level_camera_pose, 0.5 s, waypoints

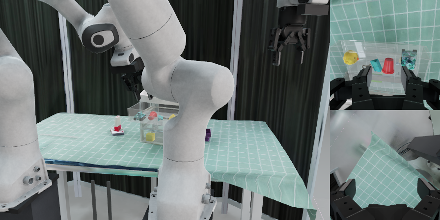R 363 95 882, 1 100 -1, -89 0 -45, 85. L -76 234 1052, 24 93 26, -92 13 37, 41. Camera 468, 0 26 96, 100 0 0
R591524470501600499411500455085 L481558513524593526408513537041

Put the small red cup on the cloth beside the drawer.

L486563527523596513408517536041
